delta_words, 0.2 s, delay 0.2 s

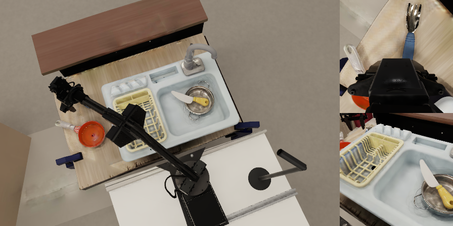R -316 961 314, 1 100 -1, 51 0 86, 40. Camera 1001, 0 96 28, 100 0 0

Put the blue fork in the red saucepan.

R right 4 down 14 away 14 cw 3 open 1
